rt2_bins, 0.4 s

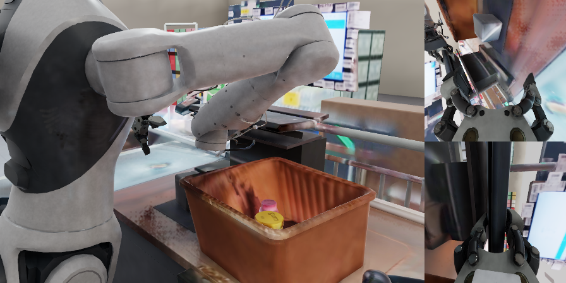R 487 -42 251, 90 41 -12, 13 1 99, 37. L 359 241 152, 7 -82 -57, -9 57 -82, 120. Camera -317 -750 483, 66 70 -27, 72 -69 -1

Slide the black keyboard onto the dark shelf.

0 129 128 123 128 128 128 255 128 128 128 128 128 128 1
